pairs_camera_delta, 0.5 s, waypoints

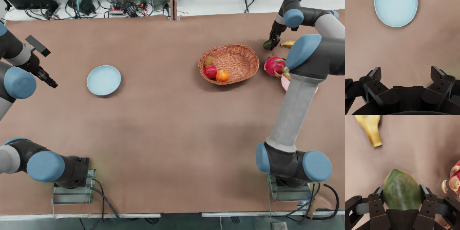R 586 -419 1228, -1 54 84, -16 83 -54, 53. L -506 -145 834, 3 34 94, 77 59 -23, 85. Camera 1053, -3 -36 -93

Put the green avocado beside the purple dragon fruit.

R: position x=-1 y=+1 z=+3 rotation rx=+0.0 ry=+0.0 rz=-0.2 grip=-32 | L: position x=+0 y=+0 z=+0
